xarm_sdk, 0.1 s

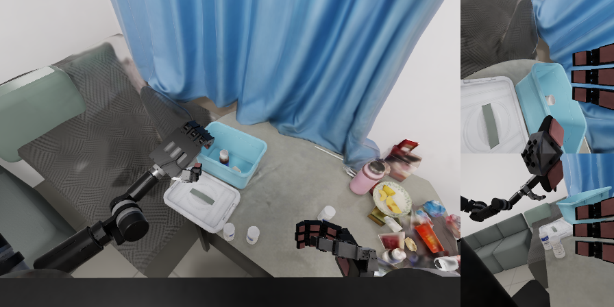R 320 -244 228, 85 39 35, 28 23 -93, 72, tips -28 91 161, -13 167 192, -20 188 165, -17 207 137. L 613 111 254, 7 -88 -48, -99 0 -14, 69, tips -25 -97 159, -16 -169 179, -23 -192 155, -23 -209 125. Base. Camera 114 1 917, 61 -1 -79, 0 -100 1
right.set_servo_cartesian([319.7, -244.4, 228.3, -69.3, 4.8, -63.6])
right.set_gripper_position(523)
right.move_thumb(-27.8, 91.0, 160.8)
right.move_index(-13.2, 167.3, 191.7)
right.move_middle(-19.8, 188.1, 165.3)
right.move_ring(-17.4, 207.1, 136.8)
left.set_servo_cartesian([613.1, 111.1, 254.2, -163.9, -60.1, -103.9])
left.set_gripper_position(482)
left.move_thumb(-25.1, -97.0, 159.0)
left.move_index(-16.0, -169.0, 178.9)
left.move_middle(-22.5, -191.9, 154.8)
left.move_ring(-22.9, -208.6, 125.1)
base.move(0.0, 0.0, 0.0)

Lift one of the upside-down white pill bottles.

right.set_servo_cartesian([319.6, -244.5, 228.5, -69.4, 4.8, -63.6])
right.set_gripper_position(519)
right.move_index(-12.8, 168.1, 192.5)
right.move_middle(-19.3, 188.7, 165.8)
right.move_ring(-17.1, 207.5, 137.1)
left.set_servo_cartesian([568.7, 67.1, 265.6, -165.7, -59.4, -106.7])
left.set_gripper_position(477)
left.move_thumb(-25.8, -96.8, 158.8)
left.move_index(-16.3, -168.5, 178.5)
left.move_middle(-22.3, -192.2, 155.0)
left.move_ring(-22.7, -208.9, 125.2)
base.move(0.2, 0.1, 0.0)
